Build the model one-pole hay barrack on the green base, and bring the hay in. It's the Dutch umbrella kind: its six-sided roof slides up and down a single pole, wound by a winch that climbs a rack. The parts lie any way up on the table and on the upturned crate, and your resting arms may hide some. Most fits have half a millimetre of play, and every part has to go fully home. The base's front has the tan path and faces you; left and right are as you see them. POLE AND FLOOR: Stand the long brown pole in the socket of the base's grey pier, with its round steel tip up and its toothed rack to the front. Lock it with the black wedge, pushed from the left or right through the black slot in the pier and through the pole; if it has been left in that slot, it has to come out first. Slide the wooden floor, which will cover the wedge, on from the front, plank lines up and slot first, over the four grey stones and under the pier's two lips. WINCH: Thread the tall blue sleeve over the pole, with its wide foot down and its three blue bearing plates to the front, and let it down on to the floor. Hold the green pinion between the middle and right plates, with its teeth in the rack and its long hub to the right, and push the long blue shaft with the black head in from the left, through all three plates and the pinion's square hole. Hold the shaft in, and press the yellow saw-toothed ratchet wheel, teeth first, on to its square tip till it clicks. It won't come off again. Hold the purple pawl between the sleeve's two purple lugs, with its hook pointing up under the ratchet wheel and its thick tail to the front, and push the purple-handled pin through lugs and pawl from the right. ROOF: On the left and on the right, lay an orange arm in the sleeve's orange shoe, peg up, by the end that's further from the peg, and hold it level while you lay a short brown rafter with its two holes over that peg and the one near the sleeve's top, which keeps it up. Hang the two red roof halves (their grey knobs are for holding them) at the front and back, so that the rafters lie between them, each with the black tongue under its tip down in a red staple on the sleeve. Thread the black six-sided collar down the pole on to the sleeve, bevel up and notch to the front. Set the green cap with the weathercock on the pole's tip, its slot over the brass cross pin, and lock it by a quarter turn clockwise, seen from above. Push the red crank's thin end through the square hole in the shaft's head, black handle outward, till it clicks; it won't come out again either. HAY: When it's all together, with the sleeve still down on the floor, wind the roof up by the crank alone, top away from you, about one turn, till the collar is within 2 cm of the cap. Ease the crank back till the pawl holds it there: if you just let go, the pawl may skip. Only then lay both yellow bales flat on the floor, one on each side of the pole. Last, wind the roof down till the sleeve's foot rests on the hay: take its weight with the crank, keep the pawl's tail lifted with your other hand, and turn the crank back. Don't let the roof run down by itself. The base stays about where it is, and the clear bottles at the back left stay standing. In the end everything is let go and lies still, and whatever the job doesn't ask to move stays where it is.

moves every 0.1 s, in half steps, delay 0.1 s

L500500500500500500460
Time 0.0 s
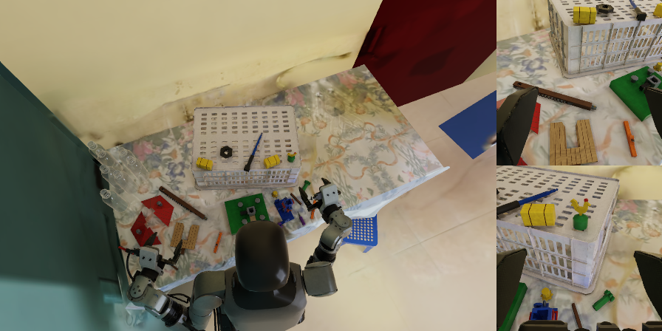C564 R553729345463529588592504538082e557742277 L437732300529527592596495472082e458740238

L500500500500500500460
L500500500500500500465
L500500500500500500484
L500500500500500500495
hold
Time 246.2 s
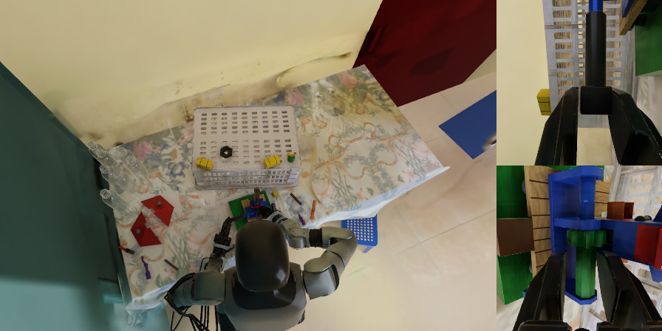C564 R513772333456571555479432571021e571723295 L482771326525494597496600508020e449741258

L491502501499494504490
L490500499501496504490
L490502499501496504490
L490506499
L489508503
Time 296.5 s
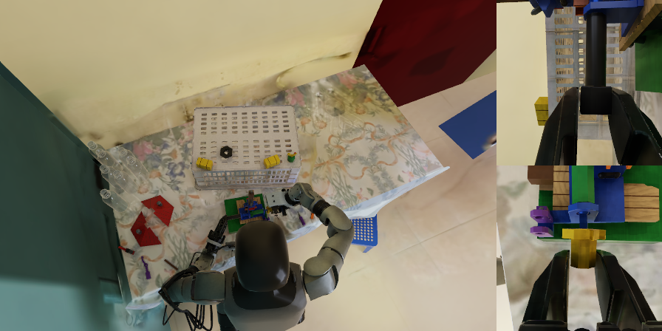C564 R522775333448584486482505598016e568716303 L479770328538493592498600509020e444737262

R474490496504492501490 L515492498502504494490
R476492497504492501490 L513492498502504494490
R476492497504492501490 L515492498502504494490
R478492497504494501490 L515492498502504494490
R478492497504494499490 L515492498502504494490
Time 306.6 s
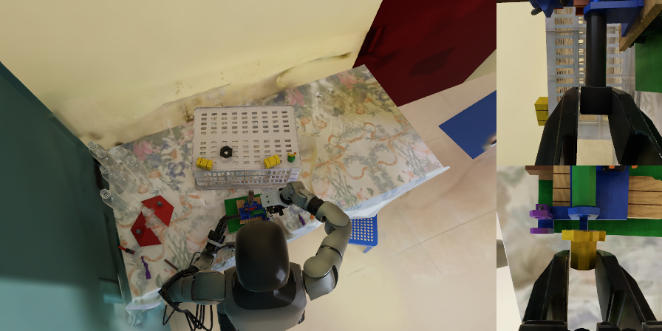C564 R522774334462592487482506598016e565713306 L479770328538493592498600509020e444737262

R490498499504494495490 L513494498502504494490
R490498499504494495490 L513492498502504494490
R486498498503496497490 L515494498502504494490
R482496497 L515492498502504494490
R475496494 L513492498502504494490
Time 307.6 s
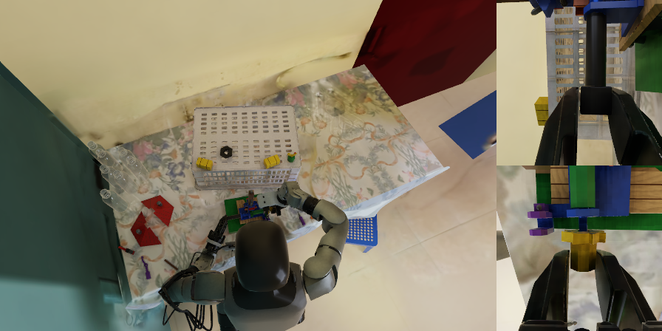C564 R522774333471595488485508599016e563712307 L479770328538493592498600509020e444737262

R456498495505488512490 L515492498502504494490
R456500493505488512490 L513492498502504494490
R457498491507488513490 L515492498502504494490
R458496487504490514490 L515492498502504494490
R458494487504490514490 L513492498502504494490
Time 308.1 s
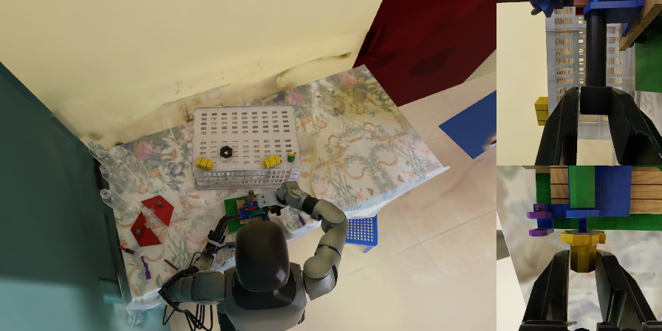C564 R522775333472595489485507599016e563712308 L479770328538493592498600509020e444737262

R458492487502490513490 L513492498502504494490
R457490489500490513490 L515492498502504494490
R457488491500488513490 L515492498502504494490
R456490493500488513490 L513492498502504494490
R456492495500488513490 L513492498502504494490
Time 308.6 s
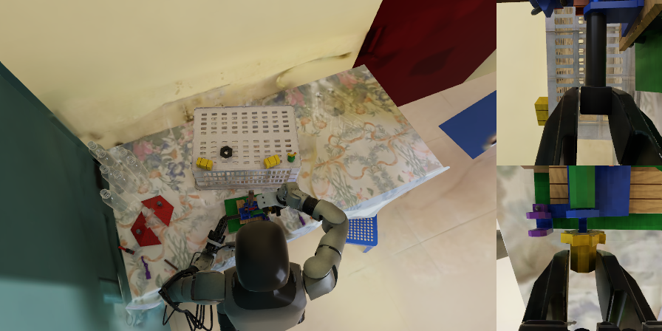C564 R522775333472595489485507599016e563712307 L479770328538493592498600509020e444737262

R456492493502488513490 L515492498502504494490
R457494491502488513490 L515494498502504494490
R456494493504488514490 L513494498502504494490
R457494491504488514490 L513492498502504494490
R456494493504488514490 L515492498502504494490
R457494491502488513490 L515492498502504494490
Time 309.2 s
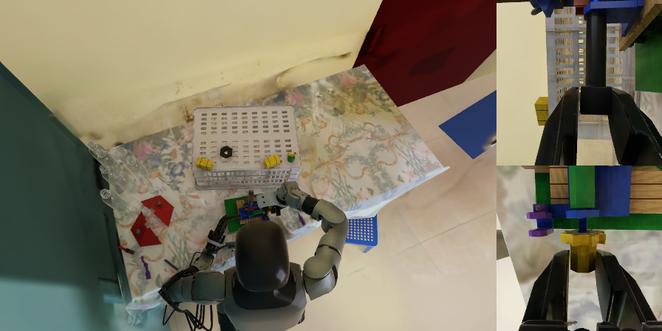C564 R522775333472595489485507599016e563712308 L479770328538493592498600509020e444737262

R457494491502488513490 L513494498502504494490
R457494491502488513490 L515492498502504494490
R456494493502488513490 L515492498502504494490
R457494491502488513490 L515492498502504494490
R457494491502488513490 L515494498502504494490
R456494493504490514490 L515492498502504494490
R456494493504490514490 L513492498502504494490
R457494491502488513490 L515492498502504494490
R457494491502488513490 L515492498502504494490
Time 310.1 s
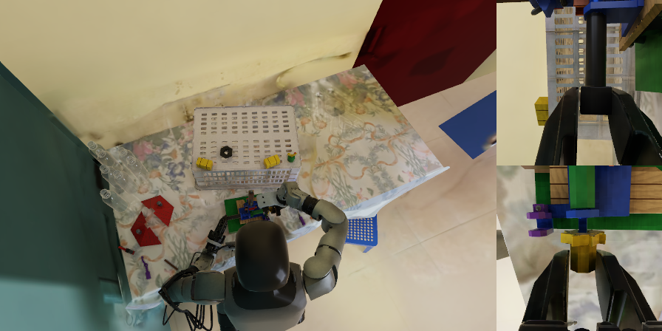C564 R522775333472595489485507599016e563712308 L479770328538493592498600509020e444737262

R500500500500500500490 L515492498502504494490
L515492498502504494490
R496500499 L513492498502504494490
R496500499 L515492498502504494490
R492500498498500506508 L515494498502504494490
R494498498498500512500 L513494498502504494490
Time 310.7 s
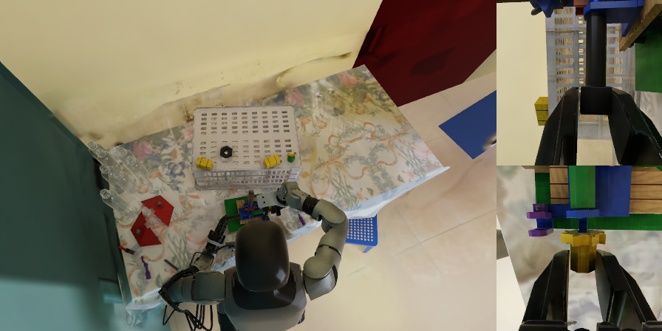C564 R522775333472595489485507599017e563712307 L479770328538493592498600509020e444737262

R492498500497500522500 L513492498502504494490
R488498498496500528500 L513494498502504494490
R488496498494500532500 L515492498502504494490
R488494498494500534508 L513492498502504494490
R490494499493500536500 L513492498502504494490
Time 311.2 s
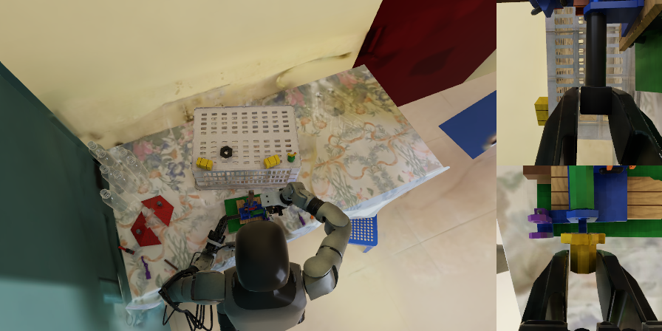C564 R521775333455588486484507599017e566715305 L479770328538493592498600509020e444737262

R490492499494502538500 L515492498502504494490
R489490501495502536500 L515492498502504494490
R491490501496502532500 L513492498502504494490
R493490502496500526500 L513494498502504494490
R493490502497500522500 L513492498502504494490
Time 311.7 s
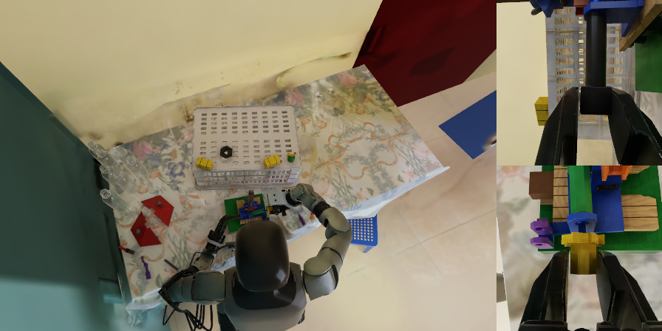C564 R520775333436575484485508599017e567718302 L479770328538493592498600509020e444737262

R495492503500500515500 L513494498502504494490
R497492503500500508500 L513494498502504494490
R497494501 L513494498501504496490
R497494501 L513494498501504496490
R497494501 L513494498502504494490
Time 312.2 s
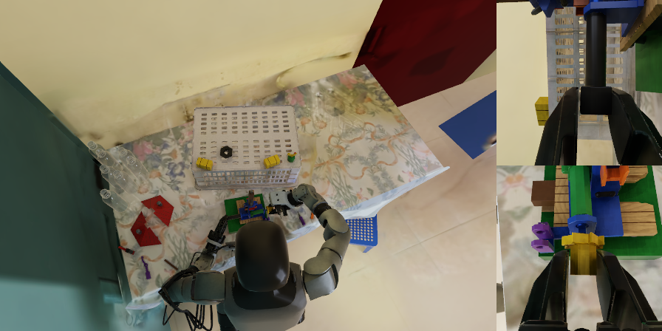C564 R520774333432572483484508598017e566720302 L479770328538493592498600509020e444737262

R497494503 L513494498502504494490
R497494501 L513494498502504494490
R497494501 L513494498499504496490
R497494501 L513494498501504496490
R497494501 L515494498502504494490
R497494501 L513494498502504494490
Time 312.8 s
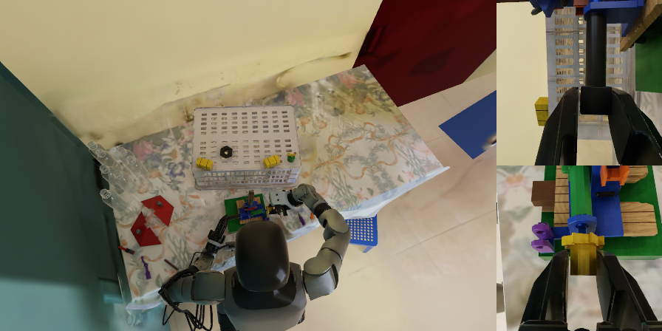C564 R520774333432572483484508598017e566720302 L479770328538493592498600509020e444737262

R497494501 L513494498502504494490
R497494501 L513494498502504494490
R497494501 L513494498502504494490
R497494501 L513494498500504494490
R499494502 L513494498499504496490
R499496502 L513494498502504494490
R499496502 L513494498502504494490
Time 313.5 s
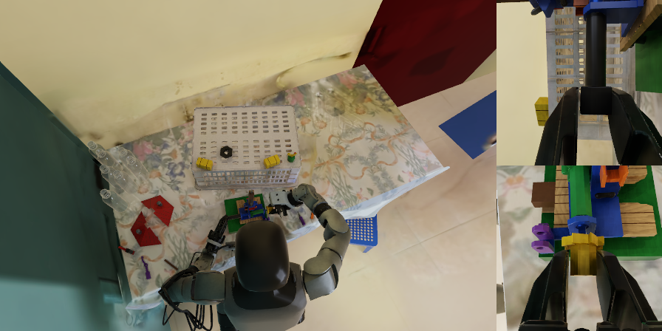C564 R520774333432571483484508598017e566720302 L479770328538493592498600508020e444737262

R499496502 L513494498502504494490
L513494498502504494490
L513494498502504494490
R496500501504494499490 L513494498502504494490
R494504500507488498490 L513494498502504494490
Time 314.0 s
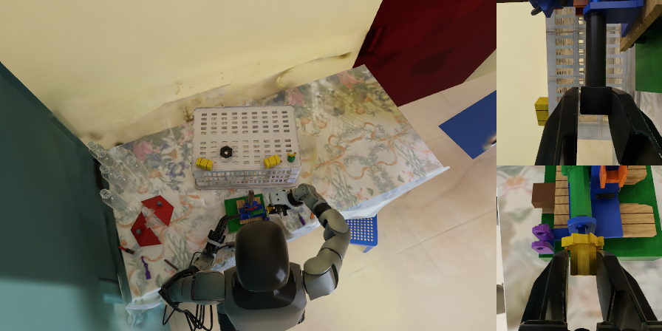C564 R520774333432571483484508598017e566720302 L479770328538493592498600509020e444737262

R494504498505488497485 L513494498502504494490
R496504499505492497485 L513494498502504494490
R492502498503496499485 L513494498502504494490
R492500498 L513494498501504496490
R490500497503496499490 L513494498501504496490
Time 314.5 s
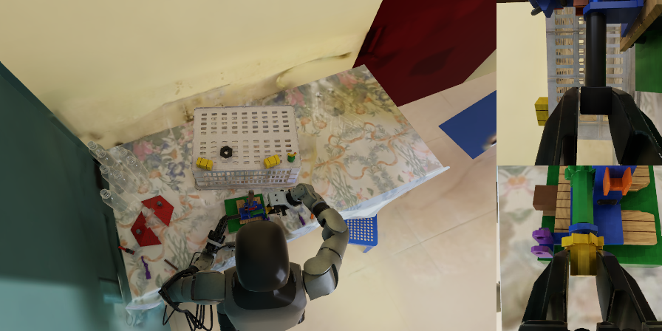C564 R518774333432571482480506598017e565720302 L479770328538493592498600509020e444737262

R490498497 L513492498502504494490
R490498497502494501490 L513494498502504494490
R487496496501494503490 L513494498502504494490
R488498498501494503490 L513494498502504494490
R489498501 L513494498502504494490
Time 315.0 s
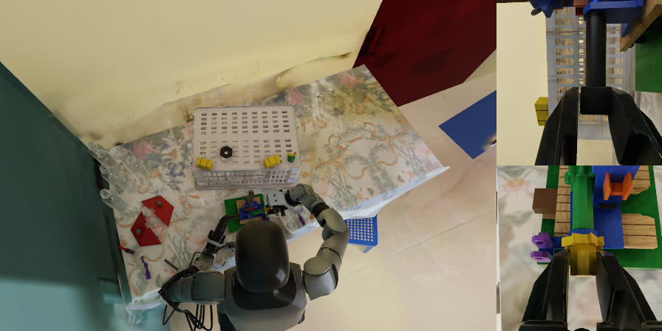C564 R517774333432571482480506598017e565720302 L479770328538493592498600509020e444737262

R490498499 L513494498501504496490
R490500497 L513494498501504496490
R491498495 L513492498502504494490
R490498493 L515492498502504494490
R488496492 L513494498501504496490
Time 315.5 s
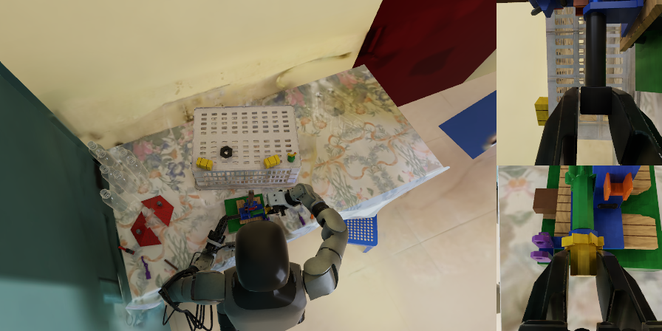C564 R517774333432571482480506598017e565720302 L479770328538493592498600509020e444737262

R489496495 L513494498501504496490
R489494496501494503490 L515492498502504494490
R489494496501494503490 L513494498502504494490
R488496498501494503490 L513494498501504496490
R487496500 L513494498501504496490
R490496499 L515494498502504494490
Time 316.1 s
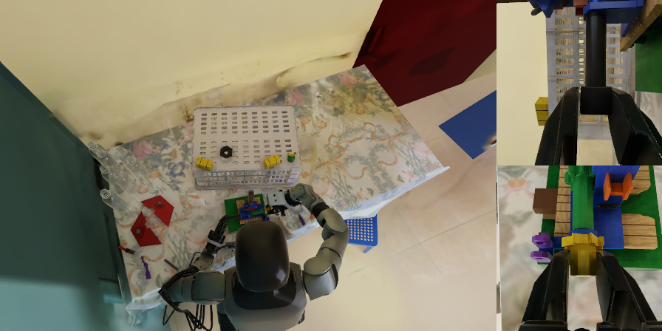C564 R517774333432571481480506598017e565720302 L479770328538493592498600509020e444737262

R490498497 L513494498502504494490
R489498496 L513494498501504496490
R489496496 L513494498501504496490
R489496496 L513494498502504494490
R489498496 L515494498502504494490
R489498496 L515492498501504496490
R490498497 L513494498501504496490
R490498497 L513494498502504494490
R489498496 L513494498502504494490
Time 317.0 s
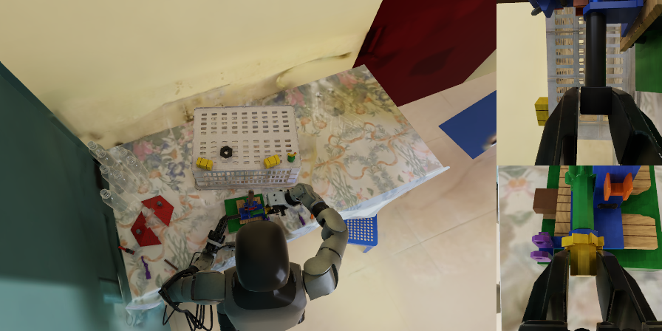C564 R517774333432571481480506598017e565720302 L479770328538493592498600509020e444737262

R489498496 L513494498502504494490
R490498497 L513492498502504494490
R490498497 L513494498501504496490
R490496497 L515494498502504494490
R490498497 L515494498502504494490
R489498496 L513494498502504494490
R492498498502496501490 L513494498502504494490
R496500499503498499490 L513494498501504496490
R496500499501500496490 L513494498501504496490
R498502499 L515492498502504494490
R502502501501500496490 L513494498500504494490
R506504502502500494490 L513492498502504494490
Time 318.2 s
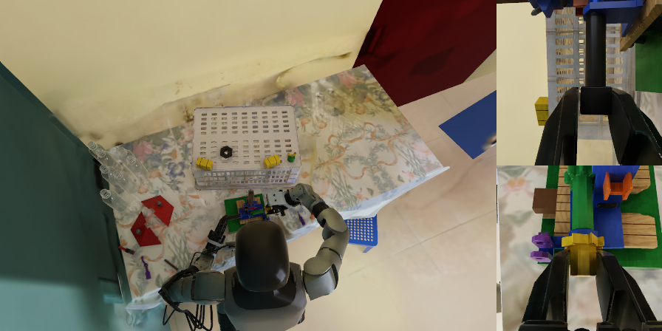C564 R517774333433572482481506598017e566720302 L479770328538493592498600509020e444737262

R508504502500502492490 L513492498502504494490
R510506503500502492490 L513492498502504494490
R510506503500502494490 L513492498502504494490
R510506503 L513494498502504494490
R510506503 L513494498502504494490
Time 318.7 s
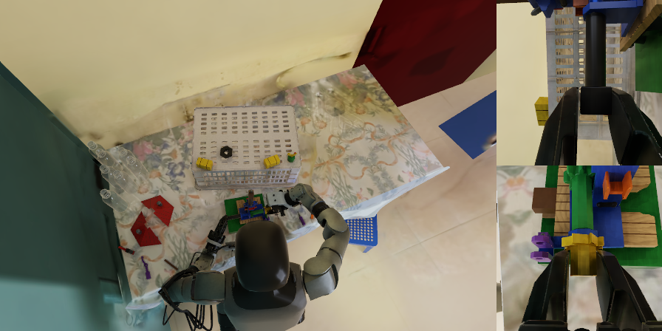C564 R517774333434573483481507598017e566719302 L479770328538493592498600509020e444737262

R510506503 L513492498501504496490
R510506503 L515492498502504494490
R510506503 L513494498502504494490
R508506502 L513494498502504494490
R508504502 L513494498502504494490
R508504502 L513494498502504494490
R508504502 L513494498502504494490
R508504502 L513492498502504494490
R508504502 L513494498502504494490
R508504502 L513492498502504494490
R504504501501500498514 L513494498502504494490
R500502500501500498507 L513494498502504494490
L513494498502504494490
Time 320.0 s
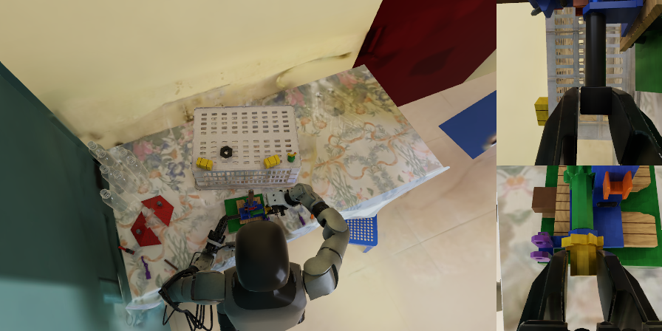C564 R517774333434573483481507598025e566719302 L479770328538493592498600509020e444737262

L513494498502504494490
L513492498502504494490
L513492498502504494490
L513492498502504494490
L513492498502504494490
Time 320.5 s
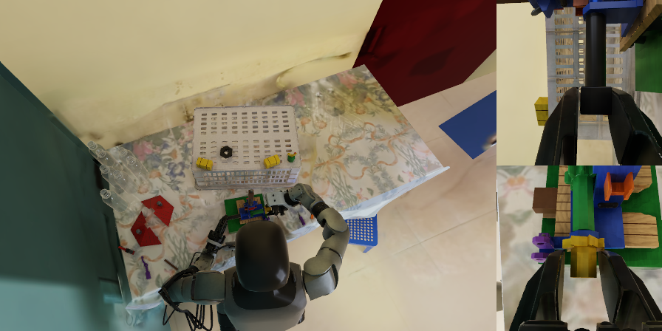C564 R517774332434573482481507598023e566719302 L479770328538493592498600509020e444738262

L513492498502504494490
L513492498502504494490
L513492498502504494490
L513492498502504494490
L513492498502504494490
L513492498502504494490
L513492498502504494490
L511494499501504496490
L507496498501502498490
L507496498
L507496498501502498519
L507496498501502496519
L500498500501500498514
L478508504500494508500
L476510503500492508500
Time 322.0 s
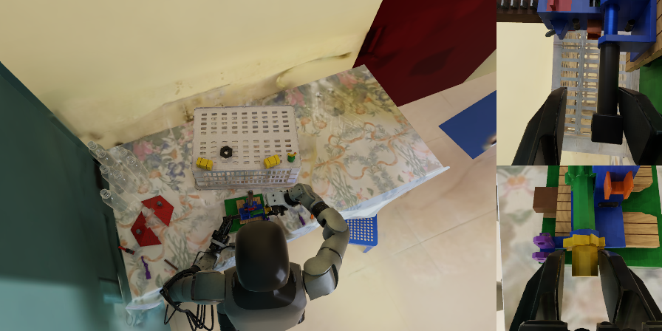C564 R517774332435573482481507598023e566719302 L484769327542490590504599509037e445738262

L476510503498492508500
L476510503498492508500
L476508503498492508500
L478508504498492508500
L478508504500492508500
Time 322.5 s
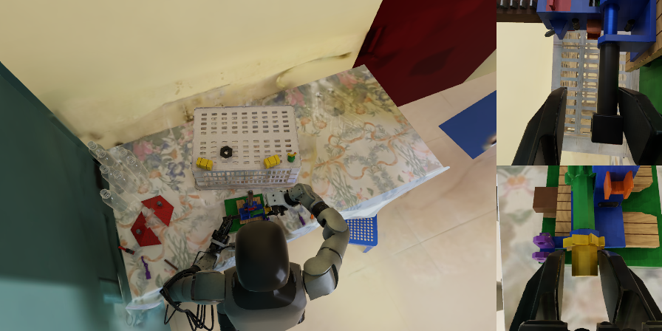C564 R517774332435573482481507598023e566719302 L484769327542490590504599509037e445738262

L476510503500492508500
L477510501500494508500
L477510501498494508500
L479508502498494508500
L476508503498492508500
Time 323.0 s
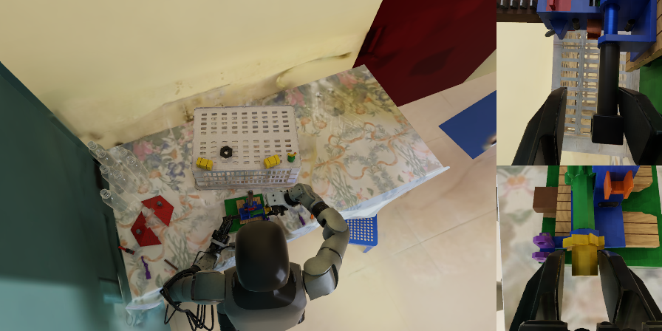C564 R517774332435573482481507598023e566719302 L484769327542490590504599509037e445738262

L479508502498492508500
L477510501500492508500
L477510501500492508500
L477510501498494508500
L477510501498494508500
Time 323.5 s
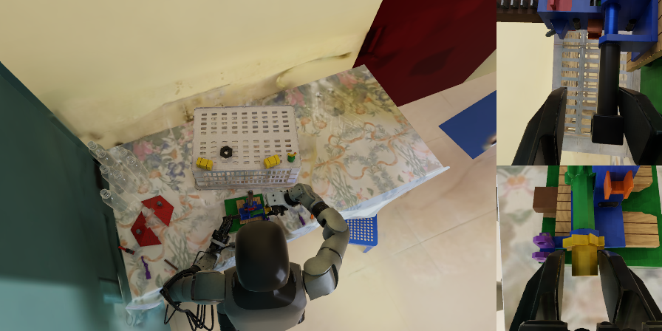C564 R517774332435573482481507598023e566719302 L484768327542490590504599510037e445738262

L477510501498494508500
L479510502498492508500
L478510504498492508500
R510502503 L471512493498492508500
R520506504 L465514483498492508500
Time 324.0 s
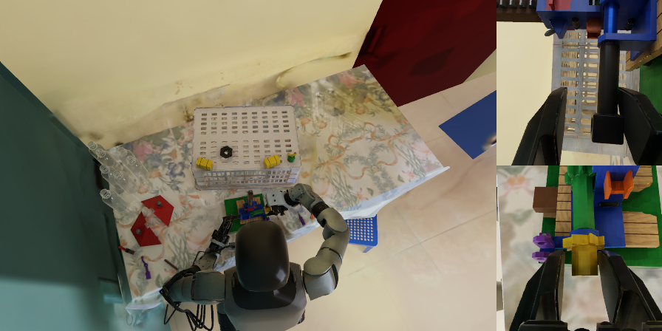C564 R518774333435574483482507598023e566719302 L484769327542490590504600509037e445738262

R524506505 L462514476500494508500
R524508503499502502500 L460512473500494508500
R523508501 L460512473498494508500
R523508501499506504500 L458514472497494510500
R523508501501506504500 L460510473498494508500
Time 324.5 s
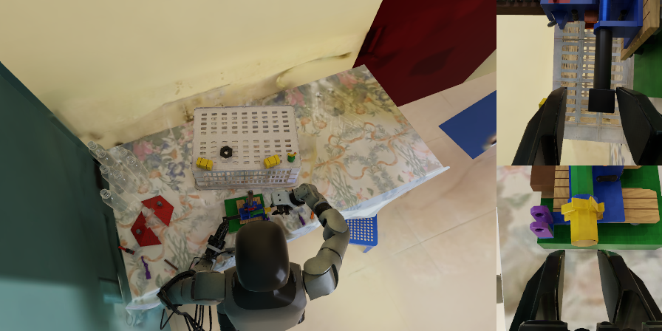C564 R523776333434574483483507598023e566720302 L480770321542490590503600509037e443736259

R523506501501506503500 L462510476498494508500
R519504500501510504500 L457510478495494511500
R516504497499514504500 L453510481493496515500
R511504493498516506500 L449510482491496516500
R506502494498518508500 L450510485491496516500
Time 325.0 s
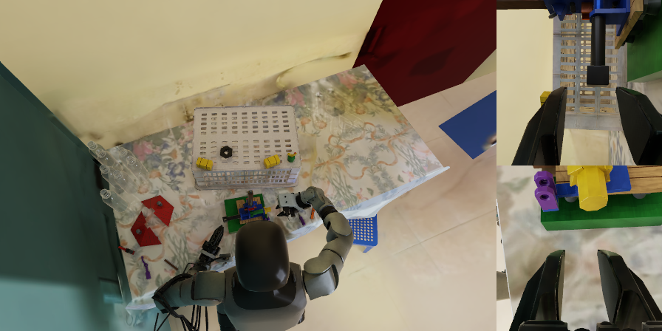C564 R529778333433574488490507599023e570721299 L475770316544494590499600507037e440733257

R504500495500516506500 L455510488494494513500
R503498497500516506500 L454512488493494515500
R506496495501516504500 L450512487490496518500
R508498494500516506500 L444512485489496522500
R508498494501516504500 L448510486488496519500
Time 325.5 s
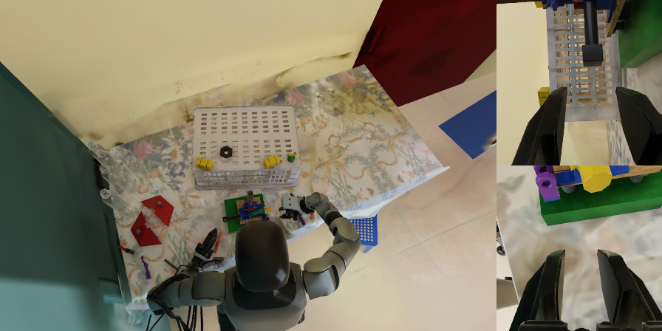C564 R532779331431573496502507600023e574720295 L469771314546502589492600502037e436728256

R506498495500518506500 L448512486488496519500
R505496497499514504500 L451510489490496518500
R506496495499514504509 L452510487490498520500
R510496495501518503509 L450510487489498522500
R513496493501520503506 L447510483488498524500
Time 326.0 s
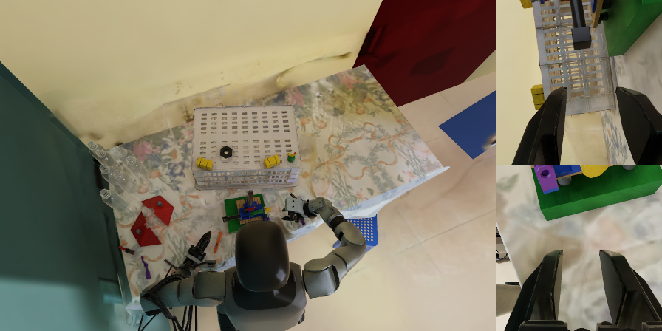C564 R535780330431572504513507599031e578719291 L463772311548512587484599496037e433723256

R510494495501520504500 L447510482487498523500
R508492496501518504500 L448510484489498522500
R512494495501518503500 L450510485489500522500
R513492493501520503500 L449510482487500523500
R514492494499522502500 L444512477485502527500
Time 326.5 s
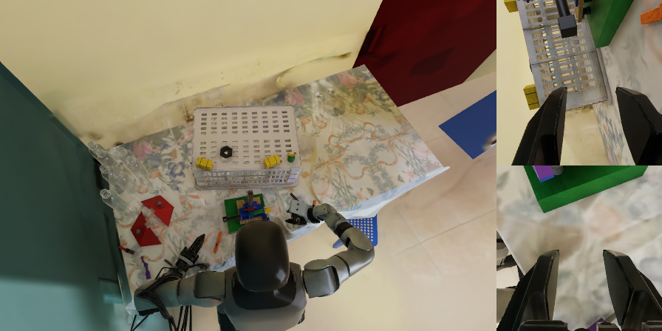C564 R538779328433573515527505596032e582717287 L457772308550523583473596489037e431717256

R513492493499522502500 L446512477485502527500
R508494494501516503500 L455510482489500522500
R510494495502516501500 L455510482487500523500
R513492493502520501500 L452510479487502523500
R515492492500522500500 L448510478485504527500
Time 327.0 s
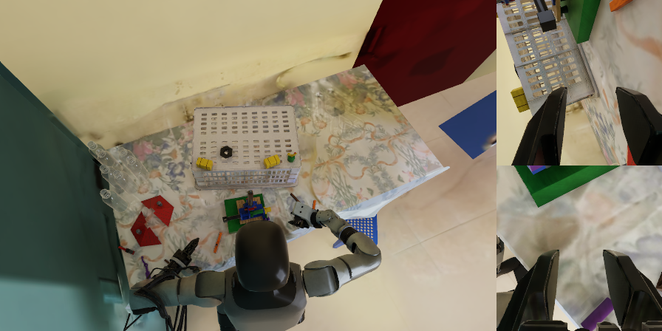C564 R542778327436573525540504592032e585715283 L452773304550536579463591482037e429712257

R513492491500522500500 L447510475485504527500
R508494496500516500500 L453510481488500524500
R510496495500516500500 L453508481490500524500
R513496493500520500500 L450508480488502526500
R518496491498522499500 L444508477487504527500
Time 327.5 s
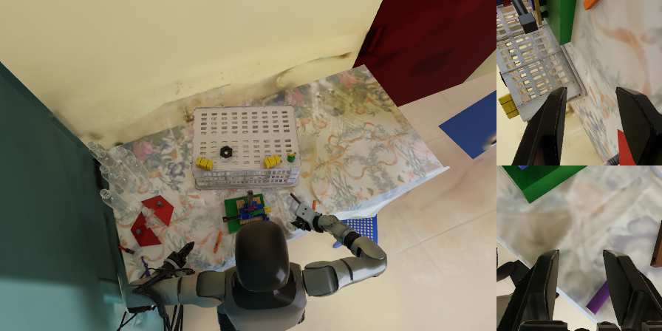C564 R545778326442574534552502585032e587712280 L447774300549548573452585477037e429707258

R516494490498522499500 L446508477485504527500
R511496493500516500500 L453508481490502524500
R509498492500516500500 L450506480490502524500
R511498493498518499500 L448506480490502526500
R516498490498522499500 L440506477487504529500
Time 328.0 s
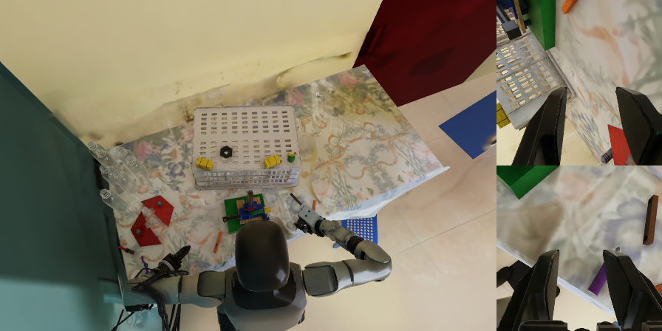C564 R548777325448575541563501578032e589709277 L443775297547557567444578473037e428704259

R516500490498522499500 L441506475486504531500
R511500491497516501500 L450504480490502526500
R511500493497516501500 L449504482490502524500
R513502491498518499500 L447502482490502526500
R514504490496522499500 L442502478487504529500
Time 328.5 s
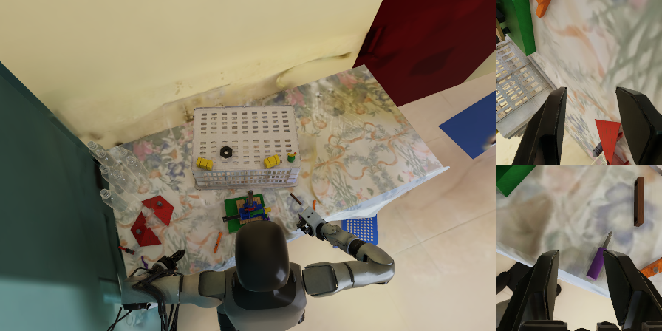C564 R551777324455576547573501569032e590708275 L438777293543567560435569469037e428700259

R514502490496522499500 L438502477487504529500
R512502489496516499500 L449502482490502524500
R510504488496516499500 L445500481490502526500
R510506488496518499500 L443500480489502528500
R513508485494520498500 L440500477487504529500
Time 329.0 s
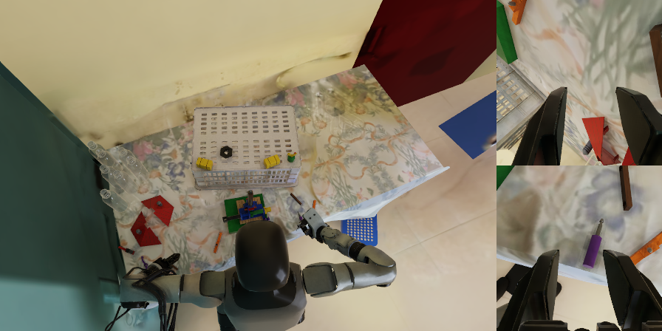C564 R554777322463577552581500558032e590707274 L432778289537577553426559466037e428698260

R513508485494520500500 L440500477487504529500
R510506488496516501500 L443498480490504526500
R508508488496516499500 L443496480492502527500
R506508487496516499500 L439496479489502528500
R505512485494518500500 L436496478489504530500
